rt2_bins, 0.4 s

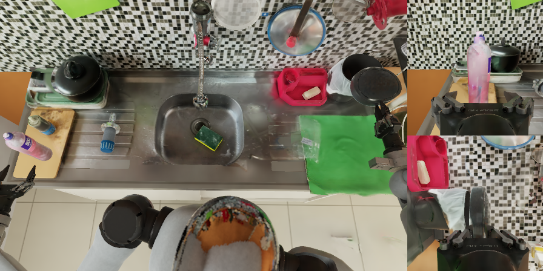R 617 -434 330, 95 29 -10, 10 2 99, 23. L 36 733 244, 92 28 -26, 29 -96 0, 93. Camera 26 38 1139, 34 11 -94, 30 -95 0

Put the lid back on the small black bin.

0 186 152 127 126 131 98 255 128 128 128 128 128 128 22
